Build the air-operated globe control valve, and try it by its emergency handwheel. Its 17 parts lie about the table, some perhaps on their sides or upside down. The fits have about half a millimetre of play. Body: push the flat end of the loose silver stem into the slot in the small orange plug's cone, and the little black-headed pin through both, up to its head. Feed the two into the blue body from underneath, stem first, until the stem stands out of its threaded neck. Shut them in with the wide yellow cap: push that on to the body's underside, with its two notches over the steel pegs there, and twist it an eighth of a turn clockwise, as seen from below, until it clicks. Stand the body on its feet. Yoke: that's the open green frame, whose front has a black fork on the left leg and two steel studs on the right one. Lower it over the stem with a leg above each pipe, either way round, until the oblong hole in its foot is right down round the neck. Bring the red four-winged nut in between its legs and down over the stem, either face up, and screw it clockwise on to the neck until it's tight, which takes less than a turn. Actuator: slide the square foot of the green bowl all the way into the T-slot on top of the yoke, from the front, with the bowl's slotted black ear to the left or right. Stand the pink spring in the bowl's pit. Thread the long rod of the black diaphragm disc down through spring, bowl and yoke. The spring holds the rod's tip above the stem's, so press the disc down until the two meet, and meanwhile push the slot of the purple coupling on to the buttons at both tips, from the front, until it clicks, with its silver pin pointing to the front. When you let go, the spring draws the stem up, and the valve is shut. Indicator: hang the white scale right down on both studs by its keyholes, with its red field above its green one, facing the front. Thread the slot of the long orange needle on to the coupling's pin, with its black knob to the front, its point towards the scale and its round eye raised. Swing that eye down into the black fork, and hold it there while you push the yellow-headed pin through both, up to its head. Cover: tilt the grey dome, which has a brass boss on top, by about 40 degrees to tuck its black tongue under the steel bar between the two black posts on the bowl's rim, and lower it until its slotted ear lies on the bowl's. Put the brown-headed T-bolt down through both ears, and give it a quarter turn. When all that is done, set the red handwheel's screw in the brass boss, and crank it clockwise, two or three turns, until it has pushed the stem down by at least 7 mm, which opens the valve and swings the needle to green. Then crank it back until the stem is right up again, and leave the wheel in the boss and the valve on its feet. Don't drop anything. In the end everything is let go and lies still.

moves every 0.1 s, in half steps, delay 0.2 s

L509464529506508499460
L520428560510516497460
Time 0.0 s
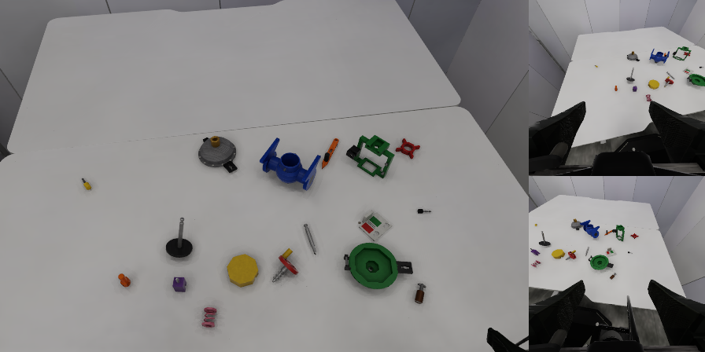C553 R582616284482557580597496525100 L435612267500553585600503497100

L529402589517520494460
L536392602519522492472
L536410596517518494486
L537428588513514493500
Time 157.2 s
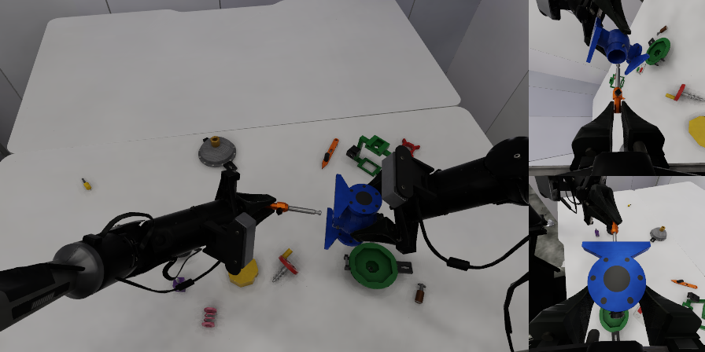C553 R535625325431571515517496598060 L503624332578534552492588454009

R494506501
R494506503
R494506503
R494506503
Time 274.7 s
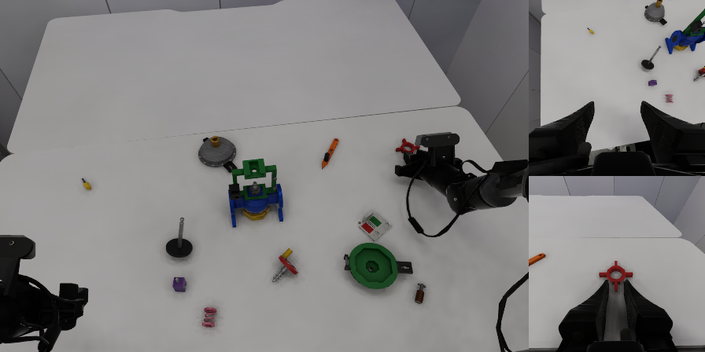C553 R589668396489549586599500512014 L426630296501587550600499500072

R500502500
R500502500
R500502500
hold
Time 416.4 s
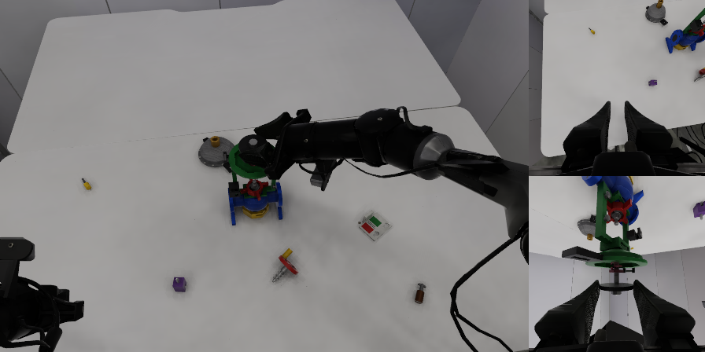C553 R494620360421548537458501409051 L426629296500587550600500501020

R502510502
R502510502
R500508500
R500506500
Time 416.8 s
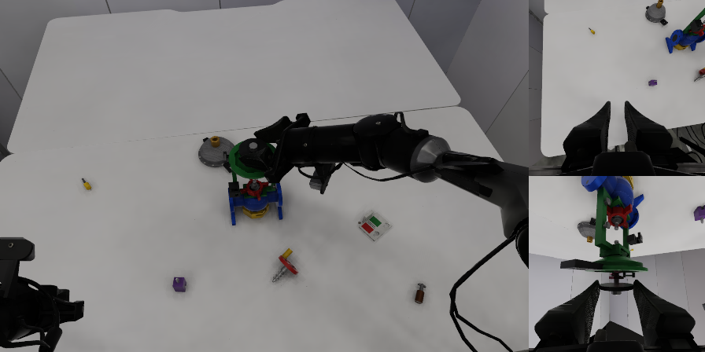C553 R494623360421549537458501409051 L426629296500587550600500501020

R500504502
R500504502
hold
R500502500
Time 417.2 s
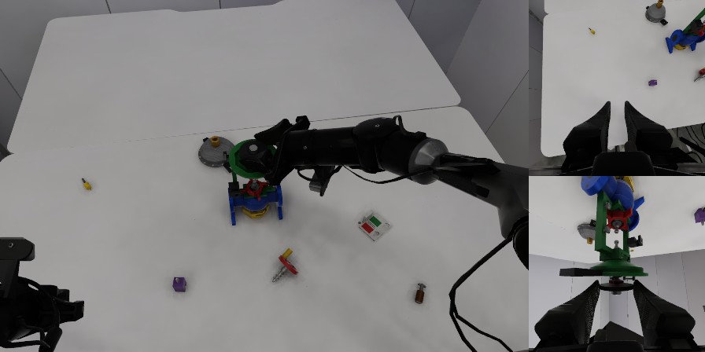C553 R494624360421549537458501409051 L426629296500587550600500501020

R502502502
hold
hold
hold
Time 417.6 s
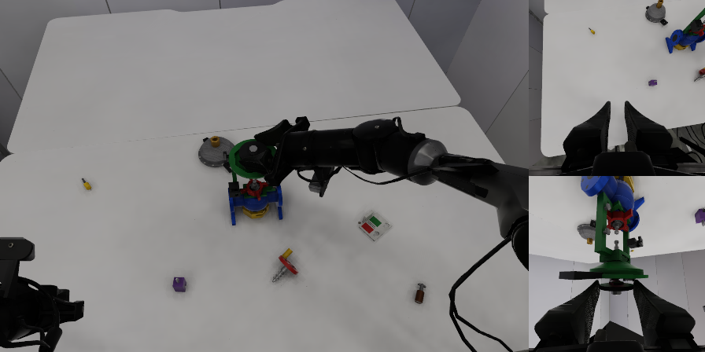C553 R494625360421548537458501409051 L426629296500587550600500501020

hold
R500502500500500500518 L507506509492514503528
R500502500500500500518 L514512516485528508528
R502502500500500500514 L520514522481540512514
L522516524478544516500
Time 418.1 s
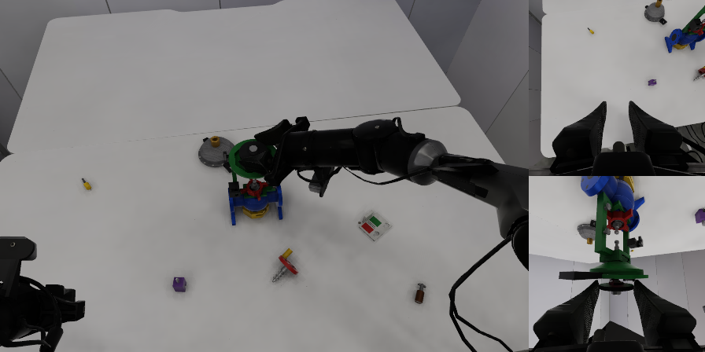C553 R494625360421548537458501409067 L427630297501588548600501496046

R517474492 L524518525478544516500
R532448485 L524518523480542516500
R530450487 L516512516487528511500
R515464488 L516514516487530511500
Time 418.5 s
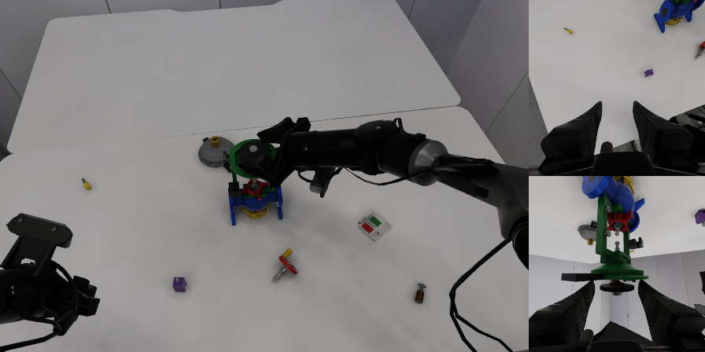C553 R495624360421549538457501410067 L431633300504593537596506474047

R503482490 L520516518485534512500
R499490490 L526522523480542514500
R499490492 L528522523480544516500
R499490492 L530524521480544516500
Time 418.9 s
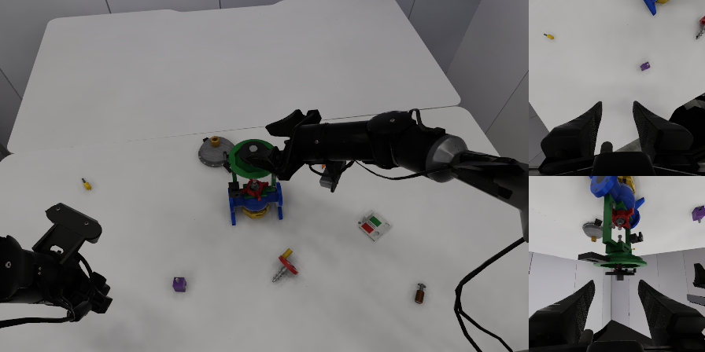C553 R498620360422549538457501410067 L434637303504596528589509456047

R501490494 L532526521482544518500
R500492496 L532528519482544518500
R500496498 L534528520482544518500
L534528518482544518500
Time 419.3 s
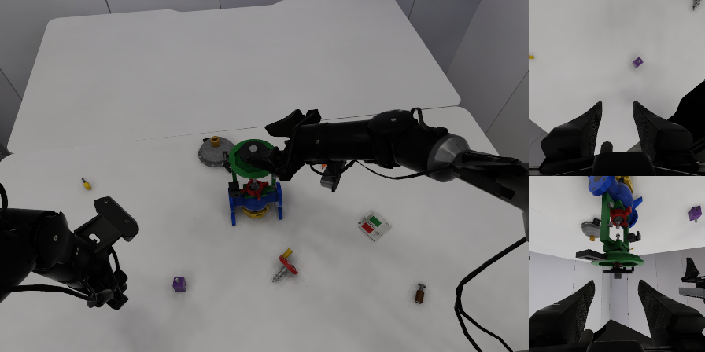C553 R498619358421548537458501409067 L440642308500599516572511431047

L534530518482544518500
L537532516484544518500
L537532516484546518500
L539532514484546518500
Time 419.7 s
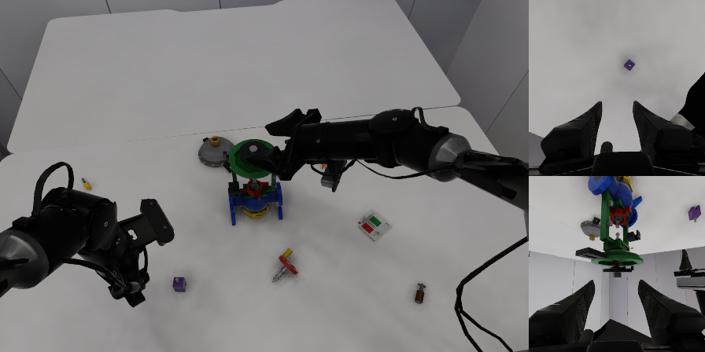C553 R498619358421548537458501409067 L447647311494599508551510415047

L539534512484544518500
L537532510486542519500
L531528507488536517500
L525524507491530513500
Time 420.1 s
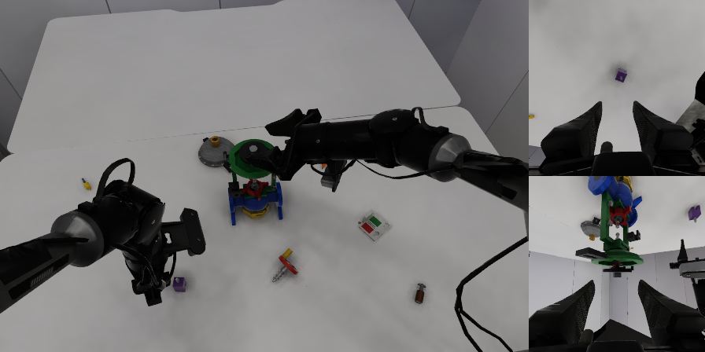C553 R498619358421548537458501409067 L453653313487599503530507405047

L514514503493518509500
L512510501493516507500
L510508501493514507500
L512510501493516507500
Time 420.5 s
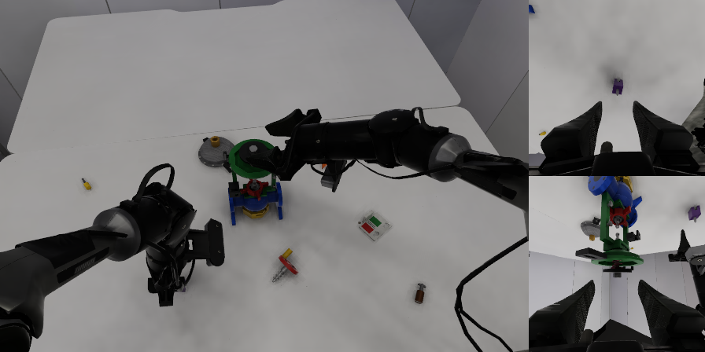C553 R498619358421548537458501409067 L457657314481598501514504401047

L510510501495514508500
L510510501495514508500
L510510501495514508500
L510508501495512508500
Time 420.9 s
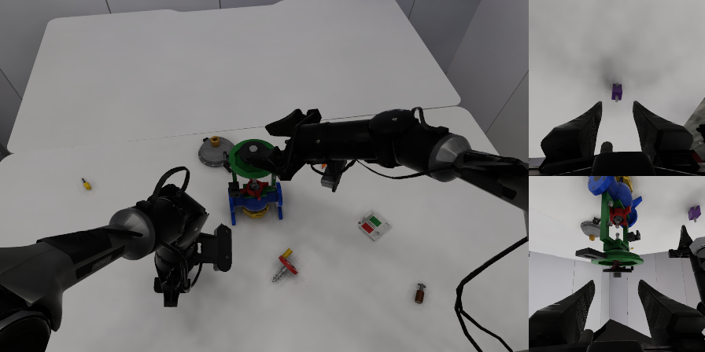C553 R498619358421548537458501409067 L459659314478598501506502400047

L504504500495506506500
L500500500498502504500
hold
hold
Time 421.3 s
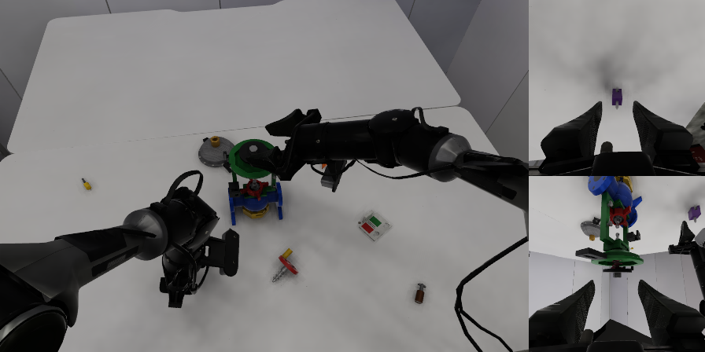C553 R498619358421548537458501409067 L461660315476597501501501400047

hold
hold
hold
hold
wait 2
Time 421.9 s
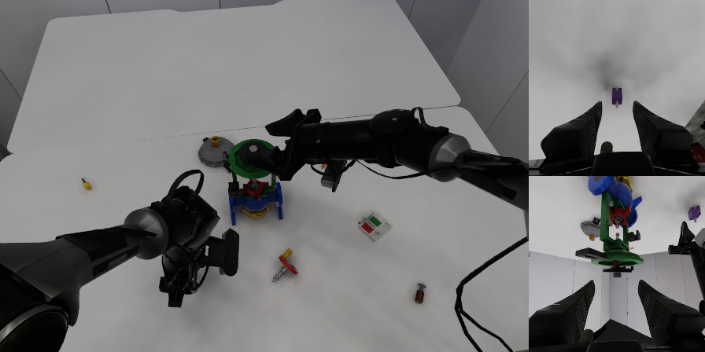C553 R498619358421548537458501409067 L461660315475597500501500400047

L498512500500502500487
L496522500500502500487
L496526502500502500493
L494528499
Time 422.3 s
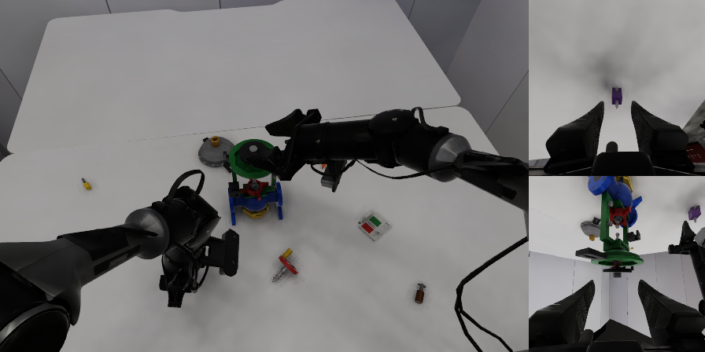C553 R498619358421548537458501409067 L460661314474597500500500400035

L494526499
L494524499500502498500
L494524499
L494524499
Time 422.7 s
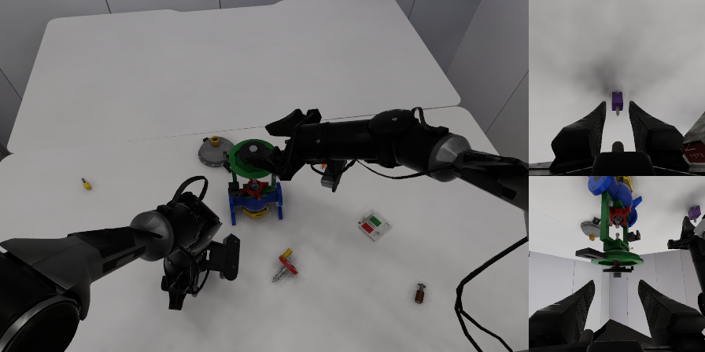C553 R498619358421548537458501409067 L460664315474597500498500400034

L494518499
L494512499
L494508499
L494506499
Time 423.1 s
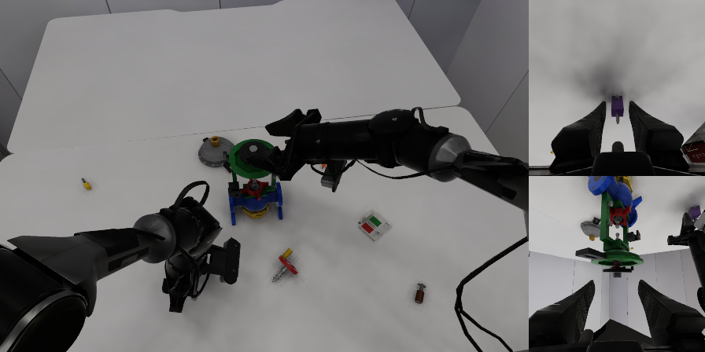C553 R498619358421548537458501409067 L460667315475597500497500400034

L496504500
hold
hold
hold
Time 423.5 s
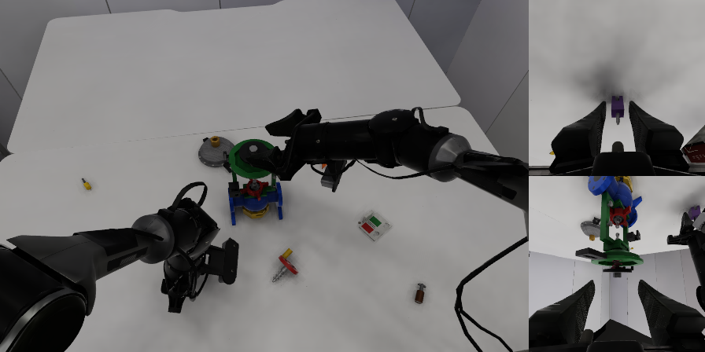C553 R498619358421548537458501409067 L460667315475597500498500400034

L498500500500500500466
L500500500500500500466
L500500500502500500481
L500500500502500500484
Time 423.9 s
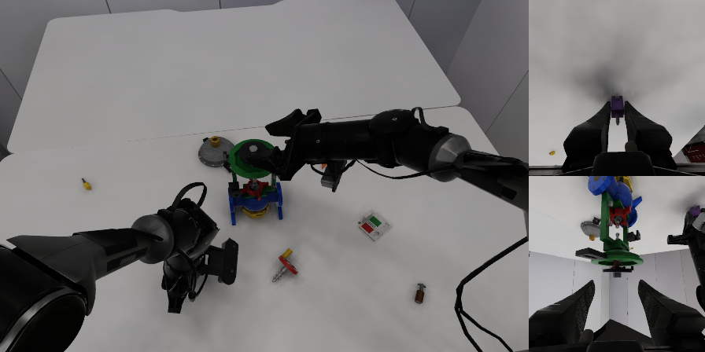C553 R498619358421548537458501409067 L460667315475597500498500400017

L500500498500500500484
L500500498500500500484
hold
hold
